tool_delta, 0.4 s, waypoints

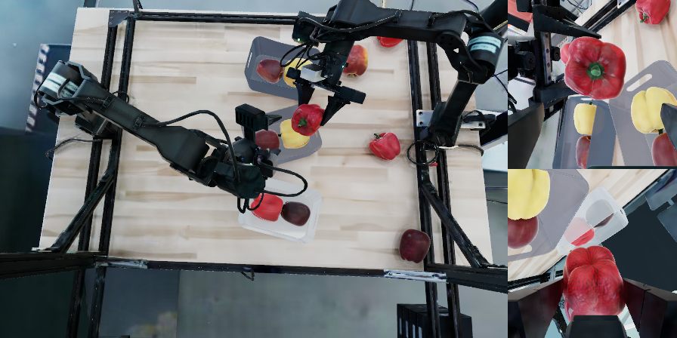R 132 759 292, -31 50 -81, 69 -46 -55, 60. L 44 722 233, 71 45 54, 2 75 -66, 80. Camera 959, 0 98 21, 100 0 0

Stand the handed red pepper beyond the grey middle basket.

R500500500500500500459 L509504523502498505501
